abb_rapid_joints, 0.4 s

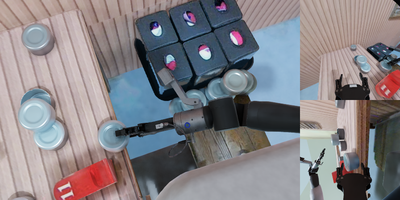R joints 13 39 -67 -98 109 18 1, 252 94 30, 15 91 -38, -5 -38 -92, 70. L joints 44 16 -59 -120 -13 25 -68, 262 435 185, 77 -28 -57, -36 -93 -3, 70. Camera 128 73 862, 22 -8 -97, -32 -95 0
T_ROB_R: MoveAbsJ [12.7,39.0,-67.1,-98.0,109.5,18.2,0.6], vmax, fine, tool0;
T_ROB_R: g_MoveTo 70.4;
T_ROB_L: MoveAbsJ [44.1,16.2,-59.5,-119.6,-12.6,25.0,-68.4], vmax, fine, tool0;
T_ROB_L: g_MoveTo 70.4;

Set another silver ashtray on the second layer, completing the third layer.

T_ROB_R: MoveAbsJ [12.5,38.8,-67.2,-97.5,109.4,18.3,1.1], vmax, fine, tool0;
T_ROB_R: g_MoveTo 69.9;
